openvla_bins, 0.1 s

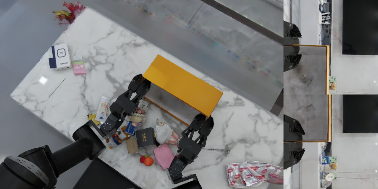R 253 88 987, 55 -80 23, 83 53 -16, 3. L 12 -63 1033, 55 -80 24, 83 53 -16, 3. Camera 1122, 0 -28 -96

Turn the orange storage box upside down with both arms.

128 128 128 128 128 128 3 128 128 128 128 128 128 3
